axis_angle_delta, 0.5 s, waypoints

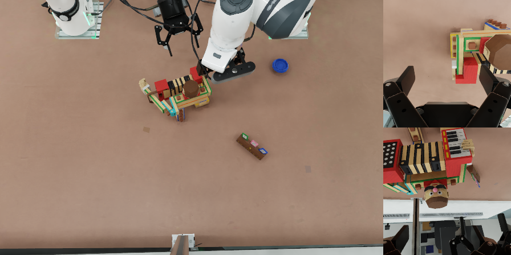R 381 13 329, 75 29 -60, -27 96 13, 88. L 435 124 293, -9 1 -100, 30 -95 -4, 88. Camera 885 16 1050, -32 2 -95, 1 100 2

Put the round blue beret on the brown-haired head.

right position: -1.3 3.0 5.1; rotation: 0.44 0.87 -0.21 36.2
left position: -7.8 17.5 -7.6; rotation: -0.39 0.89 -0.23 13.8; gripper: 8.8
